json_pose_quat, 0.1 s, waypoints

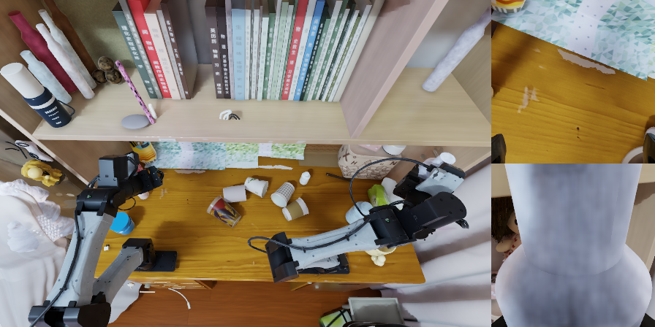R 163 -512 395, 83 -56 -8, -56 -83 4, 51. L 229 293 221, 66 -9 -75, 24 -92 32, 86. Camera -150 -37 911, 54 0 -84, 1 -100 1
{"right": {"position": [0.163, -0.512, 0.395], "rotation": [0.213, 0.706, -0.199, 0.645], "gripper": 0.051}, "left": {"position": [0.229, 0.293, 0.221], "rotation": [0.114, 0.919, 0.171, 0.337], "gripper": 0.086}}

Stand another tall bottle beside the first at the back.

{"right": {"position": [0.163, -0.510, 0.399], "rotation": [0.218, 0.706, -0.197, 0.645], "gripper": 0.009}, "left": {"position": [0.232, 0.294, 0.224], "rotation": [0.112, 0.918, 0.170, 0.340], "gripper": 0.087}}
